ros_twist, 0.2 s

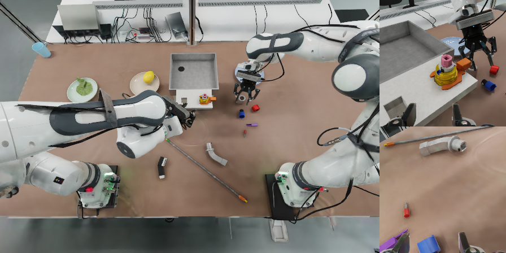R 406 -280 109, -69 22 -69, 49 84 -22, 57. L 273 25 289, 66 -53 -53, -63 -78 -1, 42. Camera -54 20 937, 35 1 -94, -1 -100 -1

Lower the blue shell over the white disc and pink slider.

right_twist: {linear: {x: 0.002, y: -0.042, z: -0.075}, angular: {x: 0.24, y: -0.02, z: 0.48}}
right_gripper: {position: 0.058}
left_twist: {linear: {x: 0.000, y: 0.000, z: 0.000}, angular: {x: 0.00, y: 0.00, z: 0.00}}
left_gripper: {position: 0.042}
